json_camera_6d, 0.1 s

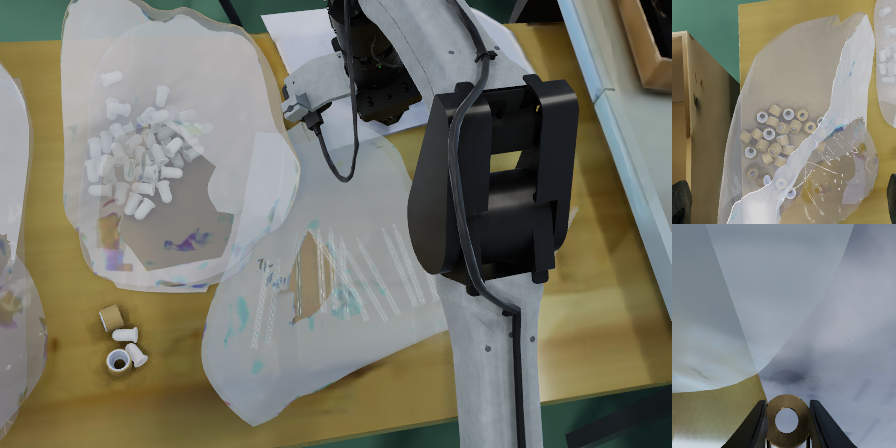R 56 -128 846, 19 37 91, -31 -86 41, 20. L -383 -64 406, -19 -5 98, 98 1 19, 98. Camera 707, 18 -45 -88
{"right": {"position": [0.056, -0.128, 0.846], "rotation": [-0.931, 0.362, 0.048, -0.312, -0.858, 0.409], "gripper": 0.020}, "left": {"position": [-0.383, -0.064, 0.406], "rotation": [0.015, -0.999, -0.051, 0.982, 0.005, 0.191], "gripper": 0.098}}

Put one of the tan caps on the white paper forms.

{"right": {"position": [0.052, -0.130, 0.849], "rotation": [-0.932, 0.358, 0.051, -0.309, -0.862, 0.402], "gripper": 0.014}, "left": {"position": [-0.383, -0.064, 0.405], "rotation": [0.015, -0.999, -0.052, 0.982, 0.005, 0.190], "gripper": 0.098}}
